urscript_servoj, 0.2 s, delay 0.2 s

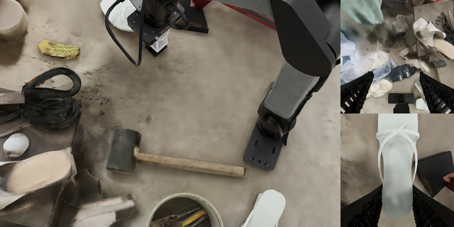R joints -12 97 67 -50 2 9, 325 -309 67, 14 -8 -99, -39 -92 2, 51. L joints 12 76 99 -85 6 10, 268 273 313, 48 0 -88, 1 -100 1, 94. Camera 148 27 761, 9 -24 -97, -92 -40 1
servoj([-0.2164, 1.7012, 1.1690, -0.8752, 0.0420, 0.1656]) # right
rq_move(116) # right
servoj([0.2163, 1.3251, 1.7309, -1.4836, 0.1098, 0.1701]) # left
rq_move(0) # left

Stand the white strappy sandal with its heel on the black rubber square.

servoj([-0.2164, 1.7175, 1.1398, -0.8286, 0.0405, 0.1638]) # right
rq_move(232) # right
